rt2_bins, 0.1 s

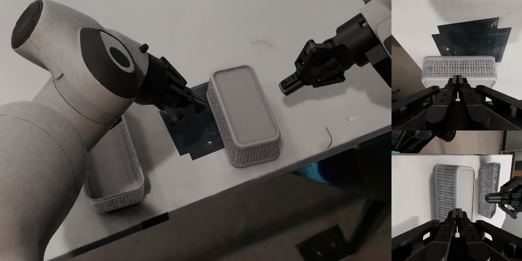R 665 -285 91, 2 81 -58, 1 58 81, 1. L 672 -119 94, -2 -66 -75, 100 -2 -1, 1. Camera 144 43 859, 52 -16 -84, -29 -96 0

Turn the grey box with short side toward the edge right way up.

0 128 129 121 128 128 128 255 128 127 121 128 128 127 254
